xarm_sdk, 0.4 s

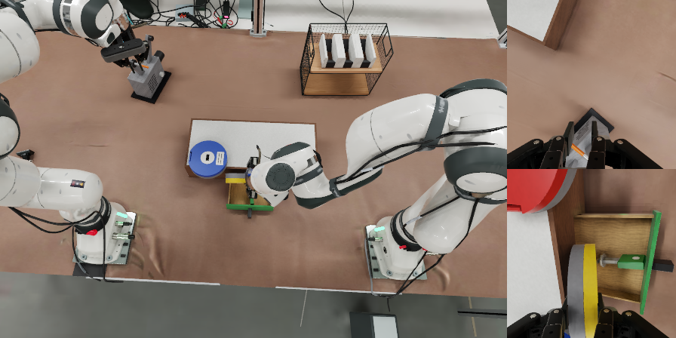R 142 14 134, 32 26 -91, -94 0 -33, 33. L 467 415 296, -1 0 -100, -44 90 0, 26. Camera -248 -16 1116, 40 1 -92, 5 -100 1
right.set_servo_cartesian([142.4, 14.4, 134.1, -160.1, 14.2, -84.7])
right.set_gripper_position(316)
left.set_servo_cartesian([467.2, 414.8, 296.3, 179.9, -0.3, -153.9])
left.set_gripper_position(247)

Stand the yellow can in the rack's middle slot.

right.set_servo_cartesian([127.7, 12.0, 186.9, -159.8, 13.9, -84.6])
right.set_gripper_position(0)
left.set_gripper_position(245)
